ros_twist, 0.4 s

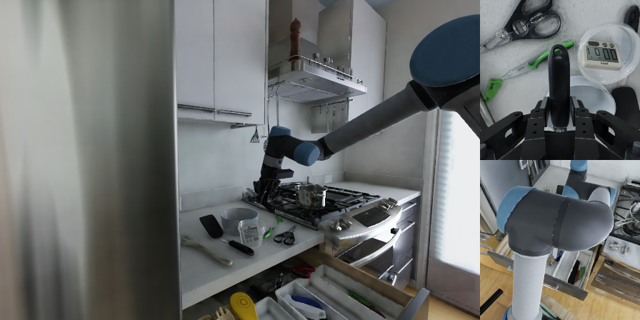R 654 355 163, 32 8 -95, -26 97 -1, 26. Camera -65 718 379, 94 -34 -7, -34 -94 0

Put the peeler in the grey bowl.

twist: {linear: {x: 0.117, y: 0.092, z: -0.016}, angular: {x: 0.04, y: -0.08, z: 0.00}}
gripper: {position: 0.000}
